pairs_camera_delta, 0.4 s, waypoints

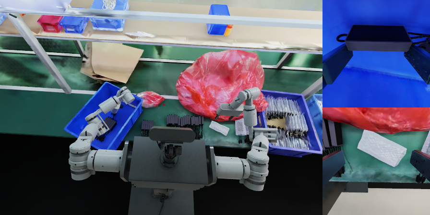R 458 80 1267, -4 46 89, 100 5 1, 94. L -390 16 1404, -42 42 80, -13 85 -52, 74. Camera 1275, 2 -51 -86

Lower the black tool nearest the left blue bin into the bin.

R: position x=+0 y=+0 z=+0 | L: position x=-1 y=+0 z=+0 rotation rx=-0.2 ry=+0.0 rz=+0.1 grip=+19
